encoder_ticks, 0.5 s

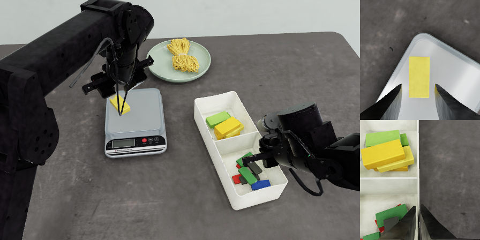R joints 26 71 28 -2 10 10, 302 -198 59, 67 13 -73, 19 -98 0, 5. L joints -26 132 127 -72 -17 -56, 468 124 98, 27 18 -94, 51 -86 -2, 36. Camera -73 29 609, 65 -6 -76, -10 -100 0
2345,2852,2365,2020,2166,2158,5,1751,3548,3488,1230,1851,1409,36

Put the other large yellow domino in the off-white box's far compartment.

2345,2852,2365,2020,2166,2158,0,1757,3555,3450,1280,1847,1416,45
